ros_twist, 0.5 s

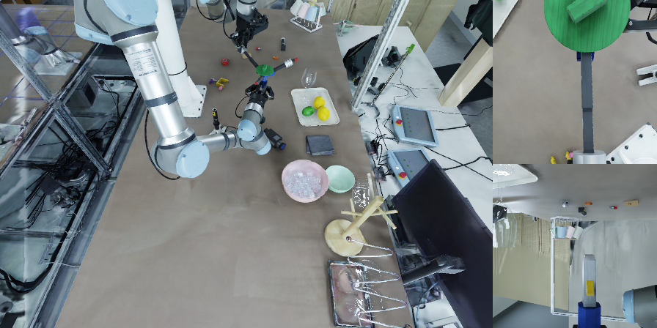R 463 -167 269, 20 98 2, -98 20 0, 20. L 359 -61 374, -11 12 -99, -70 -72 -1, 29. Camera 439 -1150 1009, -3 58 -82, 100 6 0

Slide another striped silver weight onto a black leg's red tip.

right_twist: {linear: {x: 0.000, y: 0.000, z: 0.000}, angular: {x: 0.00, y: 0.00, z: 0.00}}
right_gripper: {position: 0.000}
left_twist: {linear: {x: 0.018, y: -0.016, z: -0.011}, angular: {x: 0.00, y: 0.00, z: 0.00}}
left_gripper: {position: 0.000}
